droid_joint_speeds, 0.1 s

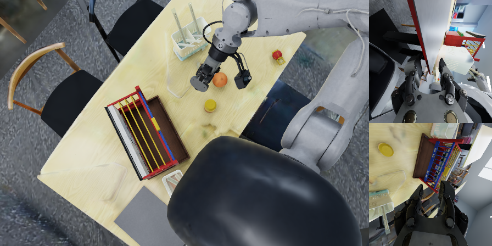R joints 81 -30 -95 -113 -117 7 -53, 316 -249 299, -1 67 -74, -2 74 67, 40. L joints 120 -55 -30 -78 7 -49 56, 45 183 2, 91 -26 -33, 32 -9 94, 38. Camera 196 -3 1179, 10 -13 -99, -80 -60 0

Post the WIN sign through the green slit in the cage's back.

[0.00, 0.00, 0.00, 0.00, 0.00, 0.00, 0.00, 0.67, -0.04, 0.00, 0.00, -0.03, -0.06, 0.04, -0.04, 0.68]
